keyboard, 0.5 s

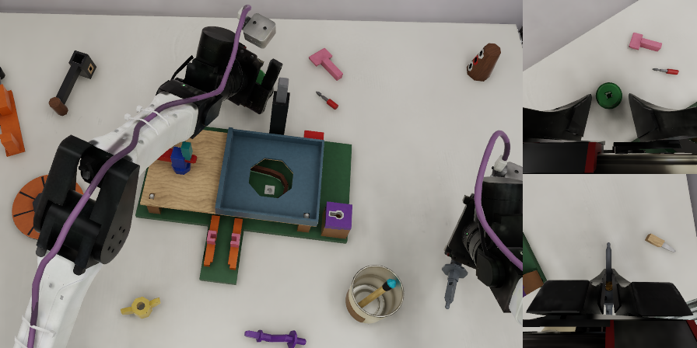R 356 804 285, 24 79 56, 92 1 -40, 12. L 19 831 610, 49 51 71, 83 -1 -56, 77. Camera 863, 4 90 44, 100 -4 0

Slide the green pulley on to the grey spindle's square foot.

R> x12 L> f1 s1 x52
